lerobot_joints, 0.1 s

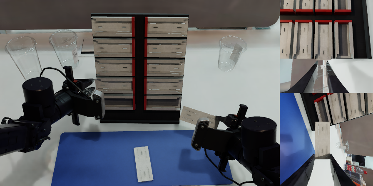R joints 16 86 36 21 1 -67, 402 -190 106, 83 23 -50, 55 -26 79, 38. L joints -11 112 61 34 22 88, 523 146 133, 80 -52 -29, -34 1 -94, 24. Camera 8 10 708, 64 0 -77, -1 -100 -1
{"right_j1.pos": 16.0, "right_j2.pos": 86.2, "right_j3.pos": 36.1, "right_j4.pos": 21.3, "right_j5.pos": 1.5, "right_j6.pos": -67.2, "right_grip.pos": 43, "left_j1.pos": -11.0, "left_j2.pos": 112.4, "left_j3.pos": 61.3, "left_j4.pos": 33.8, "left_j5.pos": 21.7, "left_j6.pos": 87.7, "left_grip.pos": 28}

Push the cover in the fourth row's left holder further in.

{"right_j1.pos": 9.3, "right_j2.pos": 90.5, "right_j3.pos": 37.9, "right_j4.pos": 27.3, "right_j5.pos": -9.1, "right_j6.pos": -80.8, "right_grip.pos": 31, "left_j1.pos": -11.7, "left_j2.pos": 113.2, "left_j3.pos": 61.4, "left_j4.pos": 34.5, "left_j5.pos": 20.7, "left_j6.pos": 87.0, "left_grip.pos": 27}
